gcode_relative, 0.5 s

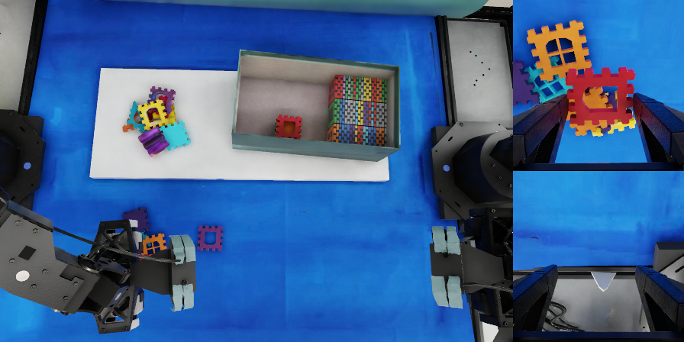R -162 -345 125, 0 -2 -100, 100 -1 0, 58. L -182 177 61, -1 -3 -100, -100 -9 2, 46. Camera -130 10 655, 20 -5 -98, 1 -100 6

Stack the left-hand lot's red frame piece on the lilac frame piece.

T1 G91 G1 X0.0 Y0.0 Z0.0 A0.0 B0.0 C0.0 S58.1
T2 G91 G1 X40.6 Y-95.4 Z-15.4 A-0.8 B0.9 C-5.9 S39.7
